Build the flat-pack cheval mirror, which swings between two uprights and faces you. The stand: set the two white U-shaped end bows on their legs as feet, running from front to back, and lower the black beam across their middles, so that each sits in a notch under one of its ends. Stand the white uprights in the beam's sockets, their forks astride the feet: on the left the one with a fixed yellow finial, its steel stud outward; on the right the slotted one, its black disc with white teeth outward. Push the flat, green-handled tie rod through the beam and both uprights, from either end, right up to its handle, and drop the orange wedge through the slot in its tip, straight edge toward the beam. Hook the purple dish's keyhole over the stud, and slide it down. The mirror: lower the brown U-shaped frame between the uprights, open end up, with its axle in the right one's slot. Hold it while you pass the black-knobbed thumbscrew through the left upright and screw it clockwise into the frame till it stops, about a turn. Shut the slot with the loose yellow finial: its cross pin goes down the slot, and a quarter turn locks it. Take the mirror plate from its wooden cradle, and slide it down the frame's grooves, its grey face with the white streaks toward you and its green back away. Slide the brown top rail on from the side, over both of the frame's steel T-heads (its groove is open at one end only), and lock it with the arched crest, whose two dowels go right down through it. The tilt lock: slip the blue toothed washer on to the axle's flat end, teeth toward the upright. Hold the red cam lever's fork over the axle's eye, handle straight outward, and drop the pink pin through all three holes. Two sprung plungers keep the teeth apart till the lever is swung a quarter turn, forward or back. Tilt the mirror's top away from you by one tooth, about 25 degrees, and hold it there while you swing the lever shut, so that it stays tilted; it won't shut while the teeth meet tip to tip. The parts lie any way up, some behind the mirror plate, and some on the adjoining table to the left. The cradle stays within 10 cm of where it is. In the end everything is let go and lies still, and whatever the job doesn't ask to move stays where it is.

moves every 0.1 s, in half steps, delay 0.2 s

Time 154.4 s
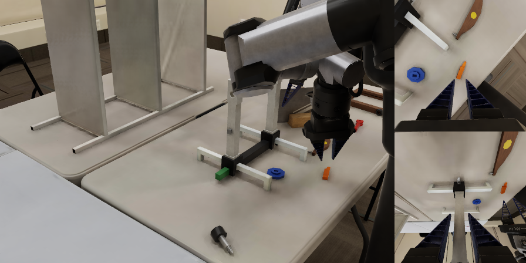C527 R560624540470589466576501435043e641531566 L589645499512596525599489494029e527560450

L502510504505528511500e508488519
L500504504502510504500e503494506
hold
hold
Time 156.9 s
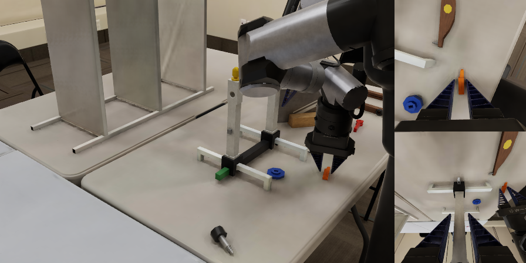C527 R560624540470589466576501435043e641531566 L591657503511595528593500464022e532563455

L500500500500500500488
L502500500500500500488
L502500500500500500488
hold
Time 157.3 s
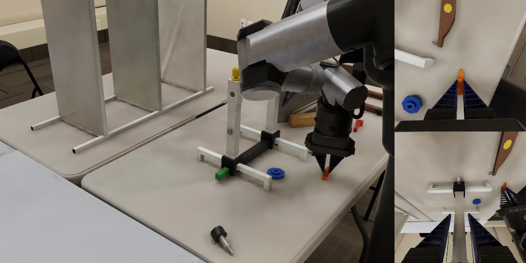C527 R560624540470589466576501435043e641531566 L591657503511595528593500464013e532564454

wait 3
L502476500
L502450500
L500438502
L500438502
L500462502
L500488502
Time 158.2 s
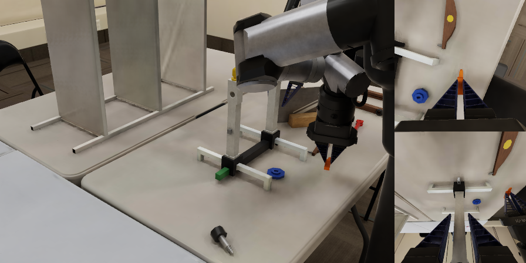C527 R560624540470589466576501435043e641531566 L591648502511595528594500465013e530560455

hold
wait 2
L500498500500498500490e498500498
L503492506502492496490e498500496
L506482513503484492490e495500495
